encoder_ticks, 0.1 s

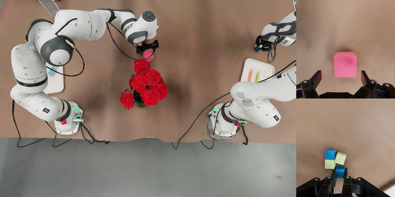R joints -51 30 19 -120 -17 148 34, 491 -831 18, 0 0 -100, -81 -59 0, 20. L joints -31 37 -26 -97 19 127 -84, 407 -3 95, -1 2 -100, 35 -94 -3, 89. Camera -158 -11 1122, 23 0 -97, 1 -100 0
1462,2389,2259,678,1857,3733,2431,20,1690,2466,1758,949,2264,3497,1088,89

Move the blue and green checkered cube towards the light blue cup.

1462,2389,2259,678,1857,3733,2431,0,1681,2503,1773,950,2282,3551,1064,89
